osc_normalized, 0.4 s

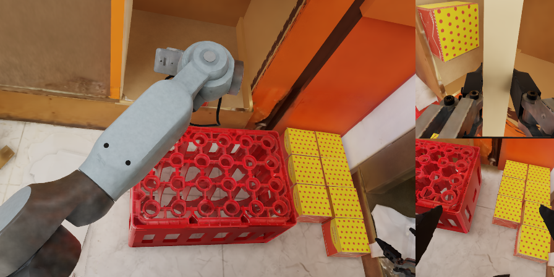R 289 -342 261, 77 20 -60, 24 -97 0, 92. L 703 57 243, 71 -16 -69, 69 -5 72, 23. Camera 120 215 863, 50 -22 -84, -3 -97 24

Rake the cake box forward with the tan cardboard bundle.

[0.000, 0.000, 0.000, 0.000, 0.000, 0.000, -1.00, -0.059, 0.119, 0.155, 0.084, -0.123, -0.150, 1.00]
